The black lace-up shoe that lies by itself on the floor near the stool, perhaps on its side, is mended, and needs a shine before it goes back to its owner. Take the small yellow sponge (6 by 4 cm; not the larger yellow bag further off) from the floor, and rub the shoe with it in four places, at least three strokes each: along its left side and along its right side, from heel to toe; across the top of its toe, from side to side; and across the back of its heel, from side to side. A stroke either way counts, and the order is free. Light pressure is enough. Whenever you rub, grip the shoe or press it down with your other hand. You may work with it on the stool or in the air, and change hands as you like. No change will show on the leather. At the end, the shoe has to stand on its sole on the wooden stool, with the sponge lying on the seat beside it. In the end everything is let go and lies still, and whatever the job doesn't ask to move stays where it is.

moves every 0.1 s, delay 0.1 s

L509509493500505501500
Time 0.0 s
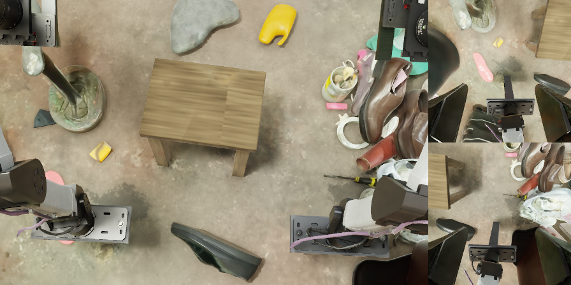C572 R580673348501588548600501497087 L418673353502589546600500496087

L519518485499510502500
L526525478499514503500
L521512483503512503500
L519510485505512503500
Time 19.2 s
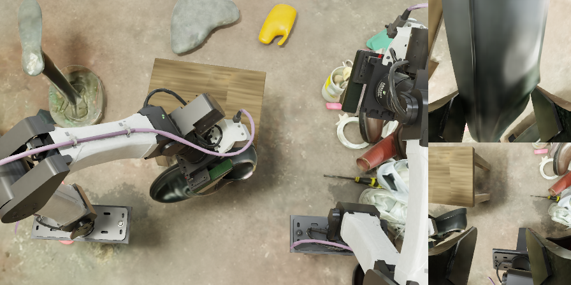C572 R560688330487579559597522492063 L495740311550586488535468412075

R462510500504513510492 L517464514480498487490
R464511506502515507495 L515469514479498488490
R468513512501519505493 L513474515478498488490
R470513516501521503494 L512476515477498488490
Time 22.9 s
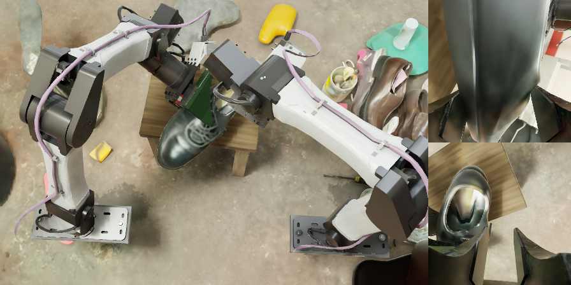C572 R518715339514589543584513447032 L493730338574557464540420455075

R493514508
R492515509
R492514510
R493516509
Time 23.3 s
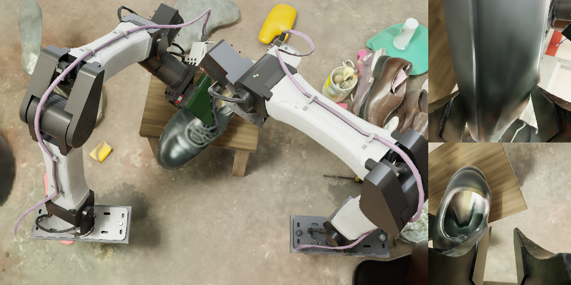C572 R516718340516589542584511446032 L493730338574557464540420455075

R495515507
R497515506
R498514506
R499516506
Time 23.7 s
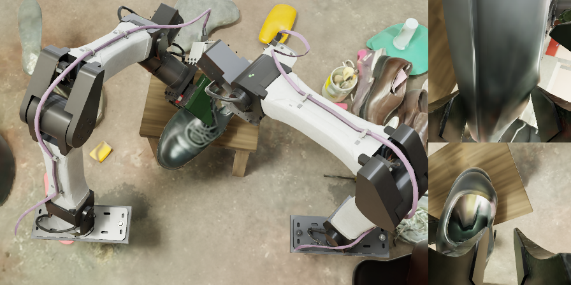C572 R515720342515589543584512446032 L493730338574557464540420455075

R499517505
R498517505
R499514504
R500511504
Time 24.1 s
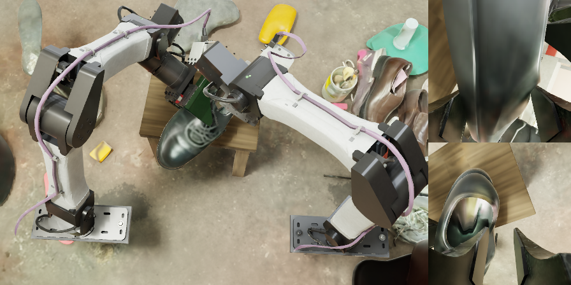C572 R514723342515589543584512446032 L493730338573557464540420455075

R501509503
R501508502
R502508501
R502508501
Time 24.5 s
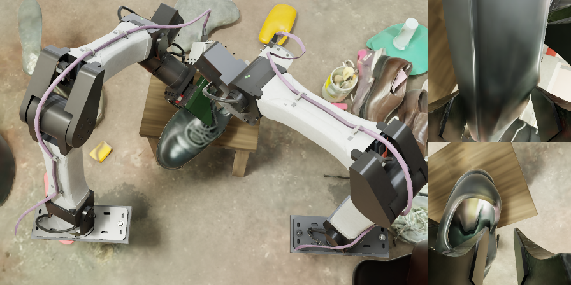C572 R513723343514589543584513447032 L493730338573557464540420455075

R502507501
R500504502
R499501501
hold
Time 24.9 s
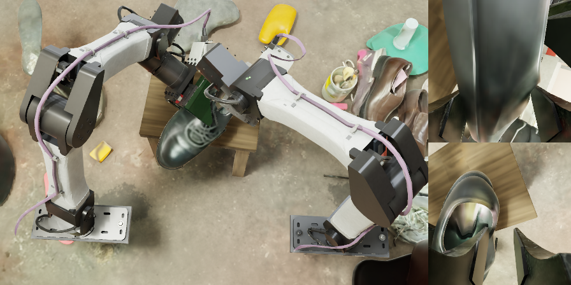C572 R514725343514589544584513447032 L493730338573557464540420455075

hold
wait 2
R500506502
R499511505
R498515506
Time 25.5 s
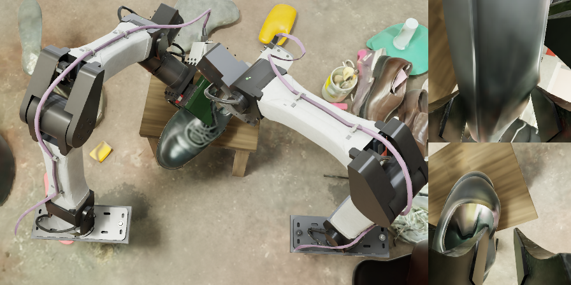C572 R514726344515589544584512447032 L493730338573557464540420455075

R497514507
R496511506
R497506504
R496505504
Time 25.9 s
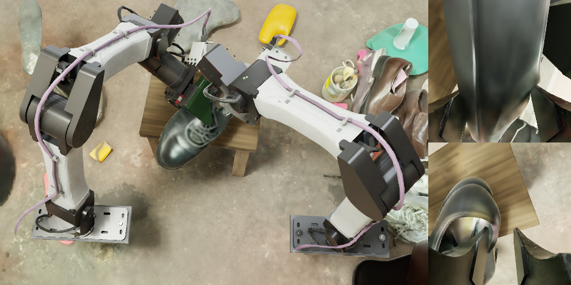C572 R514730345515589543584512447032 L493730338573558464540420454075

R497506504
R497508504
R497509504
R497506503
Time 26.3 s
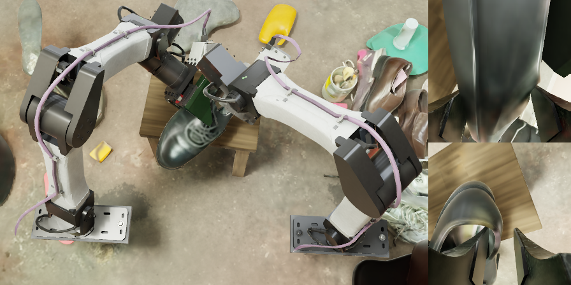C572 R514733347515589544584512447032 L493730338573558464540420454075

R497503502
R497501501
R497501500
R497501499
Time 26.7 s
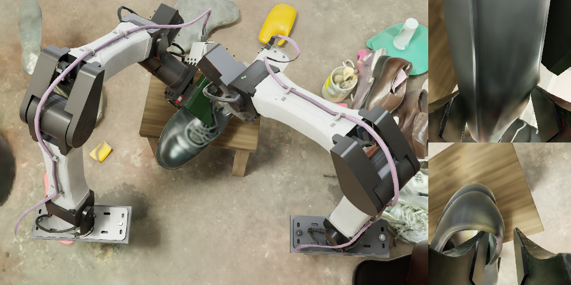C572 R514733347515589544584512447032 L493730338573558464540421454075

R498501499
R498501499
R498501499
R498500499
R498500499
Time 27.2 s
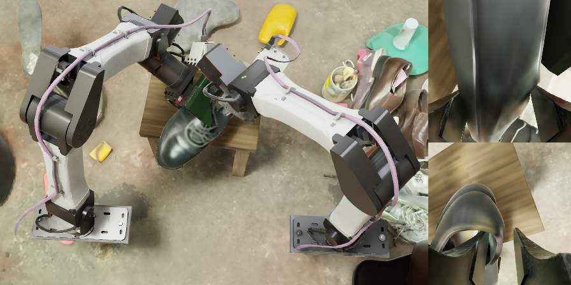C572 R514733347515589544584512447032 L493730338573558464540421454075

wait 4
R499500500499500500469
R499500500499500500469
R501499500500500499484
R502499499499500498485
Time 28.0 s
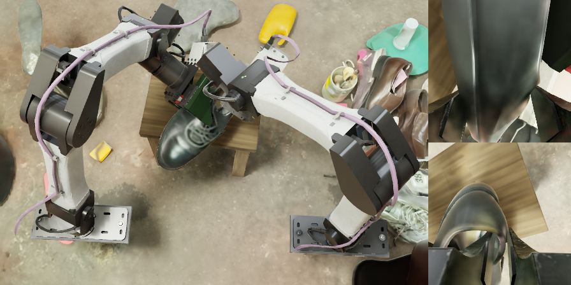C572 R512733348513589544583514447016 L493731338573558464541421455075

R503499499499500498485
R503499499
R503499499
R502499499
R502499499
R502500499
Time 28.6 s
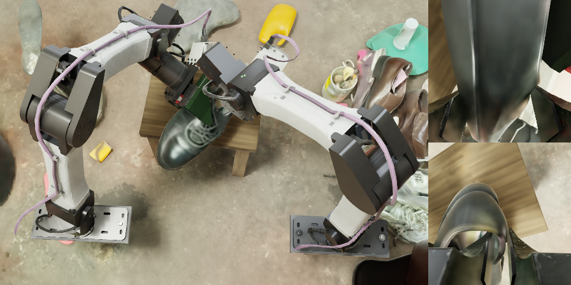C572 R512733348513589543583513446016 L493730338573558464540420455075

R503500499
R502500499
R502500499
R502500499
R503500500
R502500499
R502500499
R502500499
R502500500
R502500499
hold
R502500499
R502500500
R502500500
R502500499
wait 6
L500500500501500500514
L500500500501500500513
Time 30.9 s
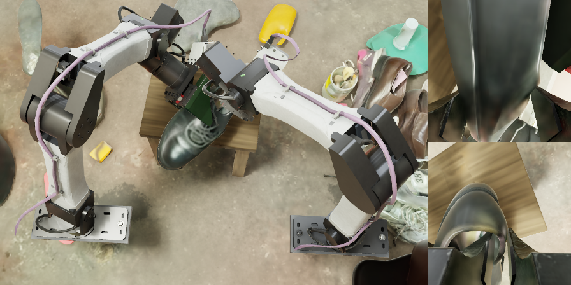C572 R513733348514589543583513446016 L493731338573558464540420455076

L500499500500500500511
R497500501501501503488 L498501501
R488496509504502507488 L497503502
R486495511505502508488 L497504501502500503500
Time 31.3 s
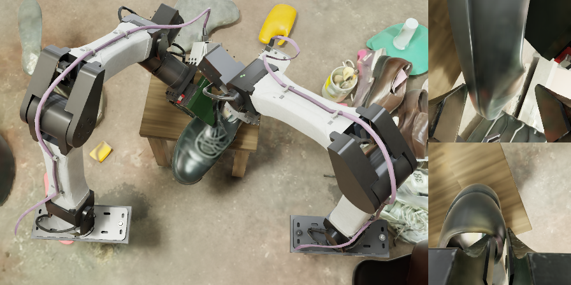C572 R517735345520590539586504448013 L494729338575555463538419456087

R486495510505502508490 L497504501502500503500
R487495510505502508490 L497504501502500503500
R487495510505502508490 L497503501
R489495508504502507490 L498502501
R492496504502501505490
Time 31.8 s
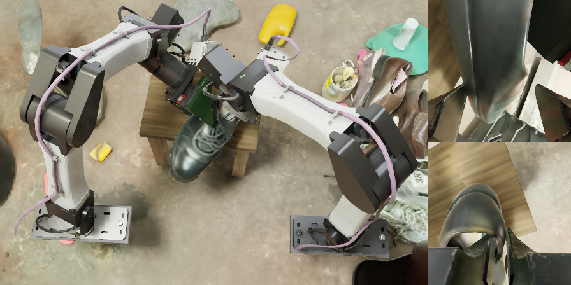C572 R515734347517589542585509448013 L493730338574557464539420455087

R495497502501501503490
R497497500
R498497500
R499497500
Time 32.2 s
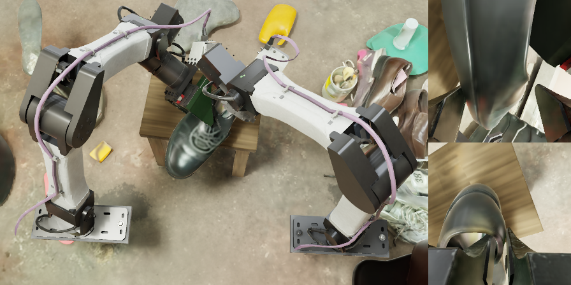C572 R514734347515589542584511447013 L493730338573558464540421454087

R499497501
R500497501
R500497501
R499497501
R499497500
R499497500
R500497501
R500497501
R500497501
R499498500
R499498500
R500498501
R500498501
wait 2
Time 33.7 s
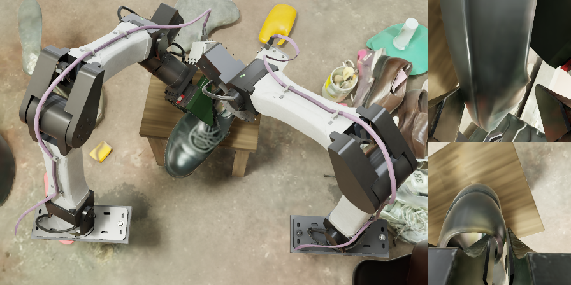C572 R513734347515589542584511447013 L493730338573558464540421454087

L494497504
L488494508
L481488512
L477483517
L475481518
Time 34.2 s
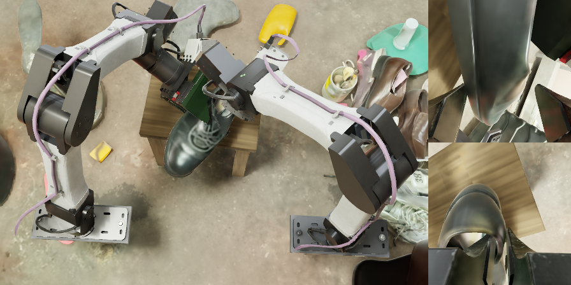C572 R513733347515589543584512447013 L489727341574557466540420454087

L474482515
L466495510501500505500
L458508507504498509500
L456517503505497511500
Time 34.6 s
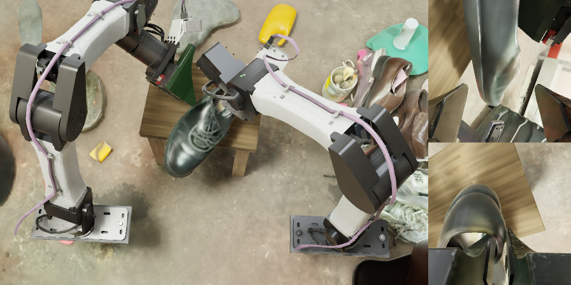C572 R513733347515589543584512447013 L482722347576558470541422452087

R505502502496499496490 L454524500506498512495
R508503505492499493490 L455528499507499512495
R510504508488498490490 L455533500507500512500
R512511505487499490490 L465529502507501510500
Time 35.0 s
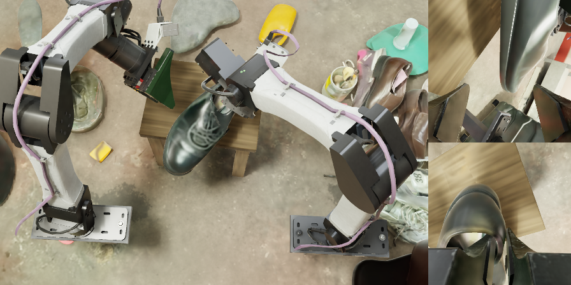C572 R512730351515589542584511447013 L469727345572565475549427453082

R517519499484498487490 L465530503508502510500
R521521494481497484490 L463531503509502511500
R521520496479497483490 L457535502509501512500
R518518495482497486490 L465529503507501510500
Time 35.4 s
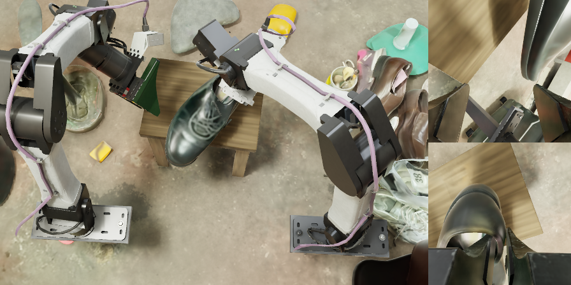C572 R514731355522591535585500447013 L460734344568570479555432452082

R520517493481497485490 L465530504507502510500
R522517491480497484490 L464532503507503511500
R523518493477497482490 L458538500507502512500
R523518490480497484490 L465532500505502511500
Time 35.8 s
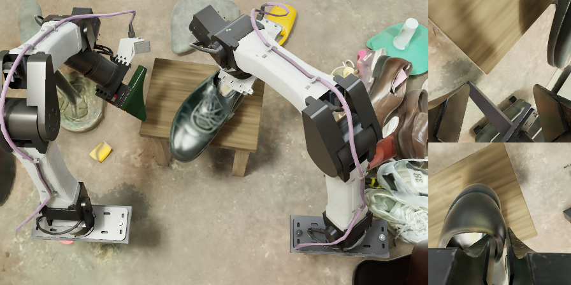C572 R515731359529592527584489448013 L452741344564575484560438449082

R526518488479497483490 L465534500505503511494
R528516486478496482490 L464537501505503512494
R529516489476496481490 L459543498504503513500
R528516487479497482490 L465537497502503512500
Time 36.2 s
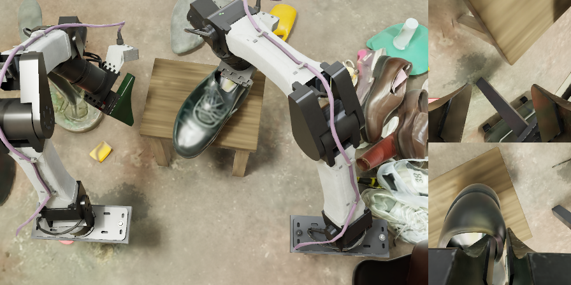C572 R516733362535592519584479449013 L443748344559580489564445447077

R528517483480497483490 L466541497502503512500
R528517480481496484490 L465544496502504513500
R526518481481496484490 L460550495501503514500
R525517482483496485490 L466541495500503513500
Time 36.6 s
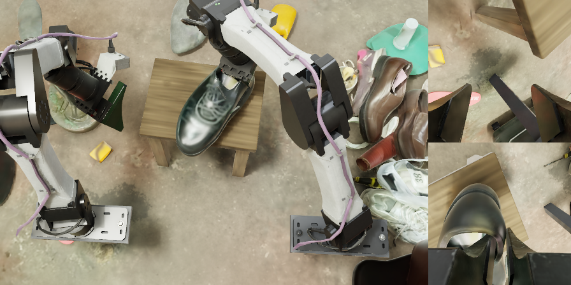C572 R518735363539591513582472451013 L435757344552585492568452445077

R525517482484496486490 L468542496501503513500
R524517480485496487490 L468544496502504514500
R523518481486496487490 L464551494501503516500
R523519481486497487490 L469543494500503514500
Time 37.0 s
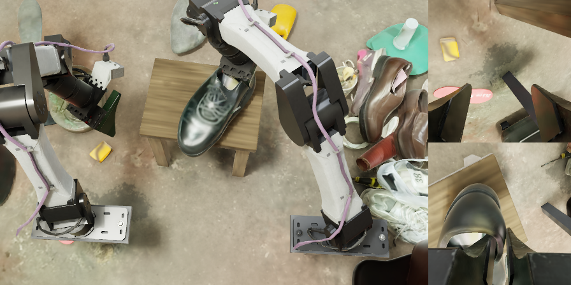C572 R518736363540591512582470452013 L429766344545589494572460444077

R523520481486497487490 L470544496501503515494
R523521480486497487490 L470546497502504516494
R523521481486497488490 L468554495501504518500
R523520481487497488490 L472544493500503515500
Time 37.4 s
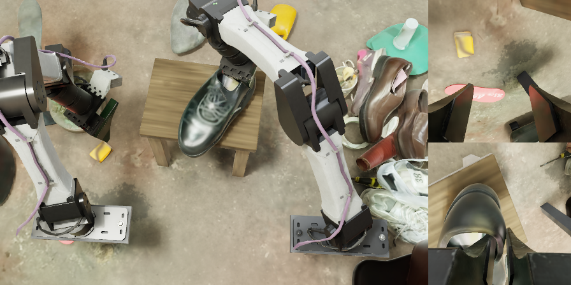C572 R518737363541591511582469452013 L424777344536593495575469442071

R523522481487497488490 L473544496501503517500
R522524481487497488490 L474546498503504518500
R522524481487497488490 L475550495502504519500
R522524482487497488490 L479544492500504518500
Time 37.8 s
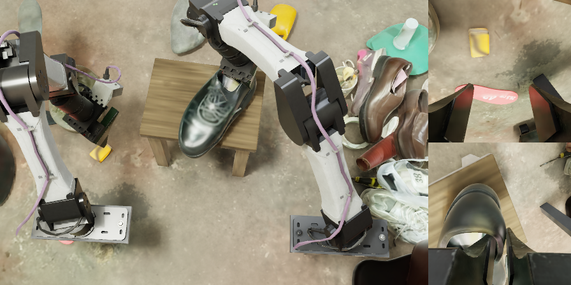C572 R518737363541591511582469452013 L419788344525597498577479440071

R522523482487497488490 L482537495501504517495
R522522481487496488490 L486532498502504516495
R522521481487497488490 L487531495501503515500
R522520481487497488490 L488528492499502514500
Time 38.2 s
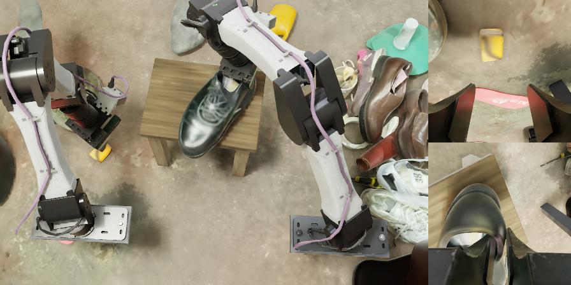C572 R518738363541590511582469452013 L417796345515599500577488437067

R522520481487497488490 L488524491499501513500
R521517482488497489490 L489521491499501512500
R517509485490497492490 L489520490498501512500
R514504487492498494490 L490520488497501511500
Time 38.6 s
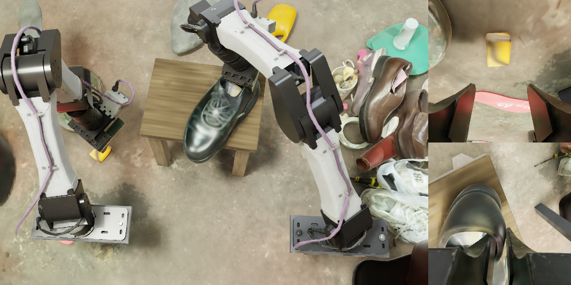C572 R520742362545589508581463455013 L416800346509600503577494436067

R513504487492498494490 L490520487497501511500
R513504487492498494490 L490518489497501510500
R513504487492498494490 L490514490498501509500
R513504487492498494490 L490512490497500508500
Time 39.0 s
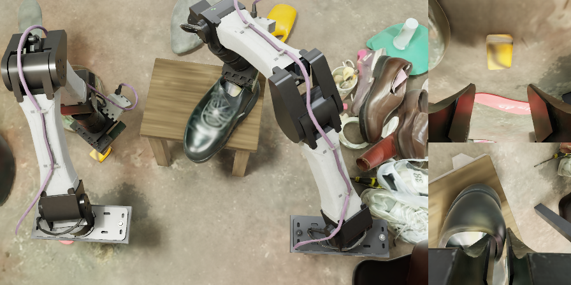C572 R520742362545589508581463455013 L416803345506600502576497435067

R513504487492499494490 L490510490497500508500
R513504487492499494490 L491510489497500507500
R513504487492499494490 L491510489497500507500
R513504487492499494490 L491510488497500507500
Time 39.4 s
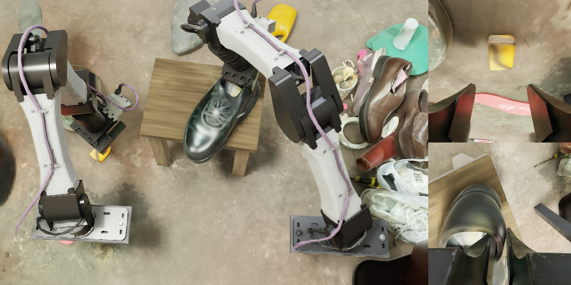C572 R520742362545589508581463455013 L415804345505600503576498436067

R513504487492499494490 L493508489496501506500
R513504487492499494490 L495504493498501504500
R513504487492499494490 L496501497
R513504487492499494490 L498500499
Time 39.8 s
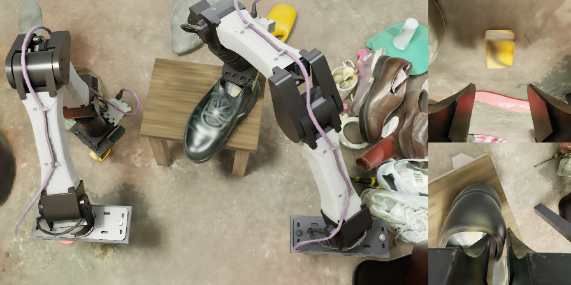C572 R520742362545589508581463455013 L414806343501600500576500435067

R513504487492499494490 L499500498
R513504487492499494490 L500500498
R513504487492499494490 L500501498
R513504487493499494490
R513504487493499494490
R512504488493499494490 L500512499
R510504490494499495490 L500521499499501500500
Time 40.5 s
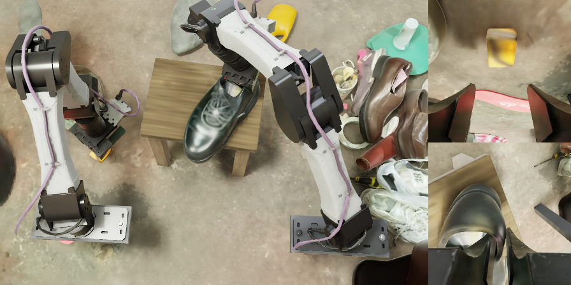C572 R520742362545589508581463455013 L414806342500600500576500435067

R510504490494499495490 L500522501
R508504492495499496490 L499519509
R507504493496499496490 L499515517505501500500
R507503493496499496490 L499511517505501500500
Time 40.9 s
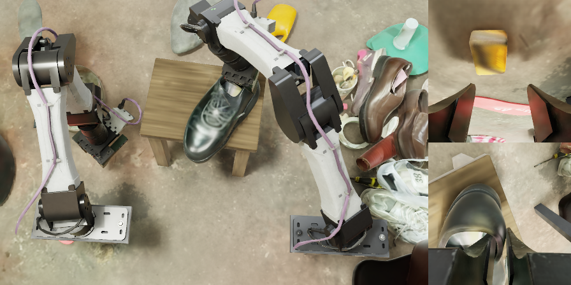C572 R520742362545589508581463455013 L414813339500600496576497435067

R506503495496500497490 L499510513504501500500
R505503496497500497490 L499510512503501500500
R504503496497500498490 L499510513503501500500
R505503496497500498490 L499507512503501500500
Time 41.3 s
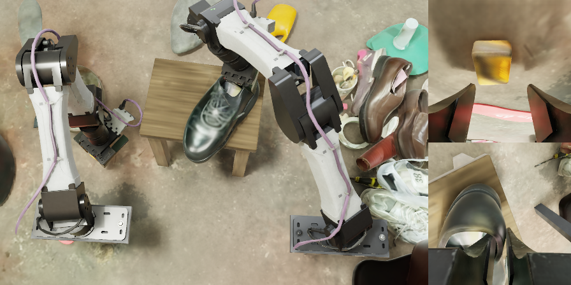C572 R520742362545589508581463455013 L414817339500600497576498435067

R504503497498500498490 L499506512503501500500
R503503498 L499507511503501501500
R502503499 L499509510
R501503500499500499490 L499509510
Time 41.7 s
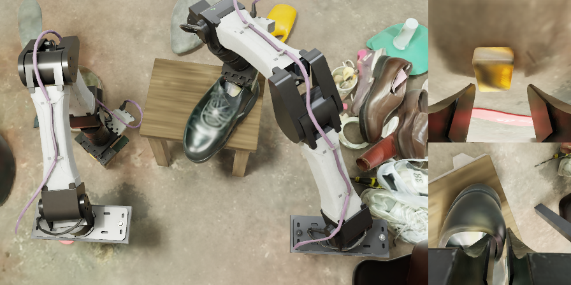C572 R520742362545589508581463455013 L414819339500600498576498435067

R501503500 L500505511
R501503499 L500503512
R502503500 L500501512
R502503500 L500501511
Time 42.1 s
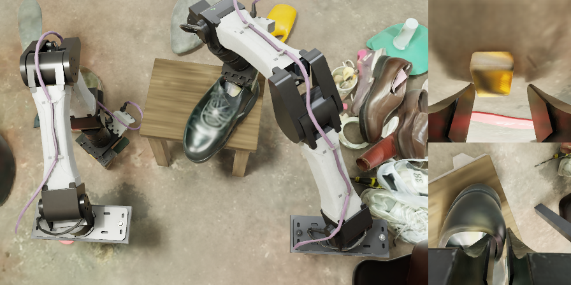C572 R520742362545589508581463455013 L414820339500600498576498435067

R501503499 L500501511
R501503500 L500501510
R501503500 L500500508
R501503500 L500500504
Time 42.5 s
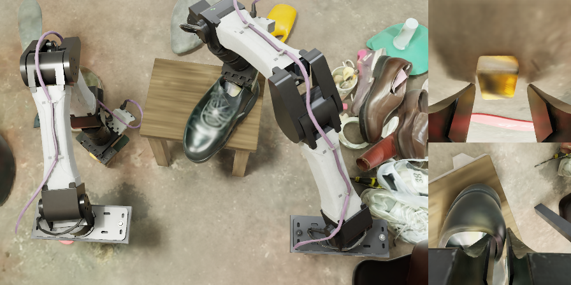C572 R520742362545589508581463455013 L414820342500600500576500435067

R501503499
R501502499
R501502499
R501502499
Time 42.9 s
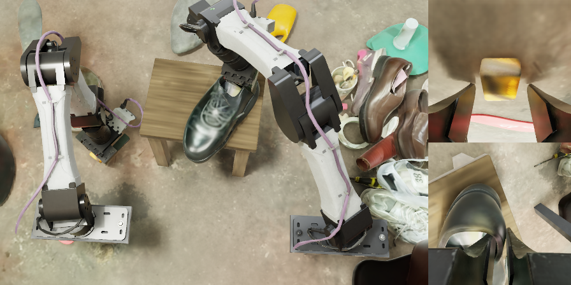C572 R520742362545589508581463455013 L414820342500600500576500435067

R501502499
R501502499 L500500500499500499460
R501502499 L500500500499500499460
R501502499 L500500499499500500467
R501502499 L500500496499500500488
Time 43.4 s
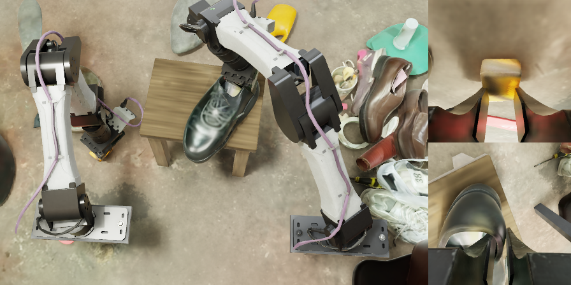C572 R520742362545589508581463455013 L414820343500600501575501434030

R501502499 L500500495498500500489
R501502499 L500500495499500500489
R501502499 L500500495
R501502500 L500500495
R501502499 L497484496
R501502499 L494469497
R501502499 L486449501501505496490
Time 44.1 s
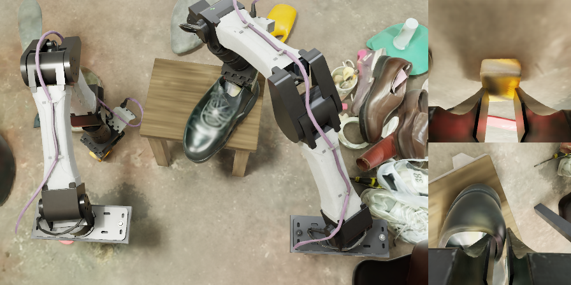C572 R520742362545589508581463455013 L414819340500600498575499434030

R501502499 L479433512505511492490
R501502499 L476429519509516489490
R501502499 L481431514509520487490
R501502499 L494436505507524486490
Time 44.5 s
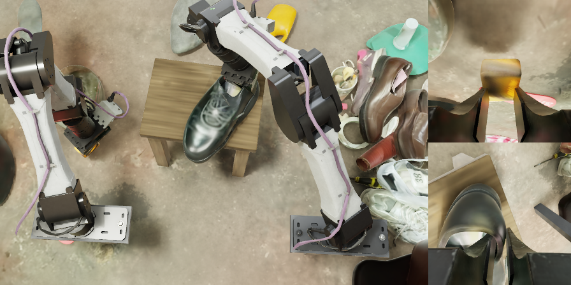C572 R520742362545589508581463455013 L405799343505600504568500426030

R501502499 L504438499506527486490
R501502499 L515439496507527487490
R501502499 L521440495508527487490
R501502499 L529440497509526488490
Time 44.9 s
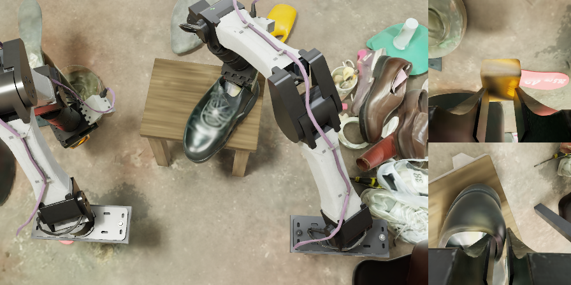C572 R520742362545589508581463455013 L406781343515599507546500411030

R501502499 L536443494508526489490
R501502499 L545446489507526489490
R501502499 L553448486506526489490
R501502499 L558450484506525489490
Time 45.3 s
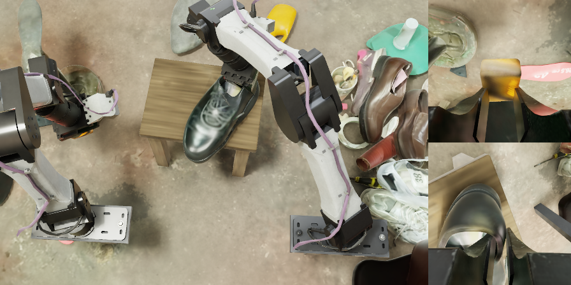C572 R520742362545589508581463455013 L416764343523597511522506403030

R501502499 L561453483506524490490
R501502499 L563456482505524490490
R501502499 L564459481505523491490
R501502499 L558466483504519492490
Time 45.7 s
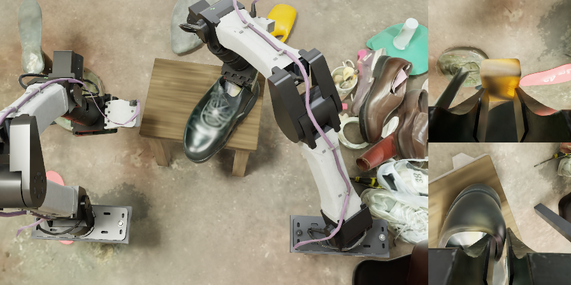C572 R520742362545589508581463455013 L435751340531594510493513401030

R501502499 L552469487504515492490
R501502499 L546471492504512492490
R501502499 L533476499504506493490
R501502499 L535474503506507492490
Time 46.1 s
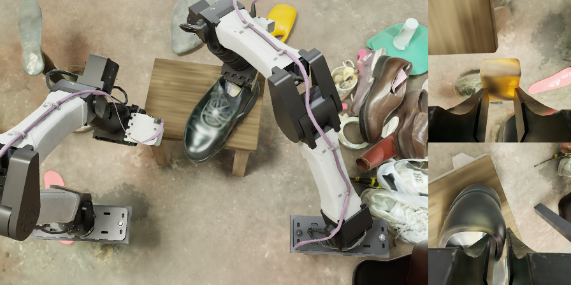C572 R520742362545589508581463455013 L448746335535594504474513404030

R501502499 L540473503506508492490
R501502499 L548470502507511492490
R501502499 L551469503508512491490
R502502499 L549472503508512491490
